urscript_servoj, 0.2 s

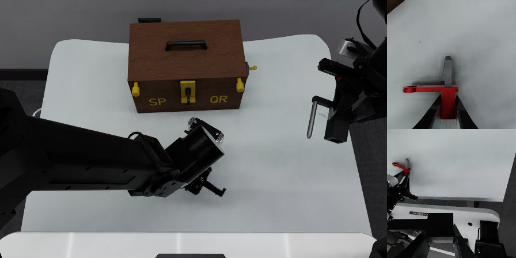R joints 2 93 80 -90 -19 11, 233 -244 221, -25 32 -91, -26 -93 -26, 26. L joints -57 112 52 -7 -13 -21, 228 -4 19, 35 -20 -92, -57 -82 -3, 16. Camera 5 2 691, 43 -2 -90, -5 -100 0
servoj([0.0270, 1.6201, 1.3994, -1.5792, -0.3304, 0.1930]) # right
rq_move(180) # right
servoj([-0.9877, 1.9585, 0.9085, -0.1175, -0.2284, -0.3579]) # left
rq_move(209) # left

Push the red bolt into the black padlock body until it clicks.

rq_move(215) # right
servoj([-0.9932, 1.8662, 0.9404, -0.2341, -0.2315, -0.3635]) # left
rq_move(243) # left
